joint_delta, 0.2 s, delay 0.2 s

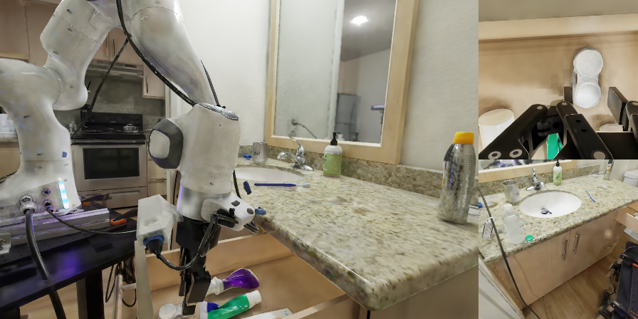R joints -60 40 -20 -122 19 149 -64, 53 -517 -119, -10 13 -99, 53 85 6, 42. Camera -207 -820 192, 80 59 -14, 60 -80 3

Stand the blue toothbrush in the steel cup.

R552435458478482454541501
